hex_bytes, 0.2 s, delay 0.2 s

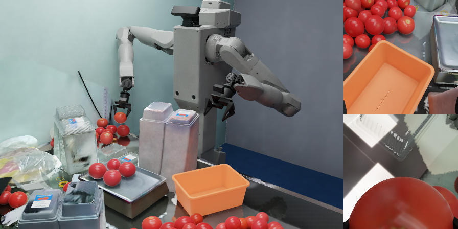R -316 733 1960, -16 84 -52, -98 -19 -1, 65. L 190 525 1423, -49 59 -64, -82 -6 58, 89. Base. Head 0 54. Camera 913, 0 34 94, 100 0 0

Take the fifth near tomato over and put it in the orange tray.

9267947E78418F869865D8EF9147D06CB83188C02A800800800800800
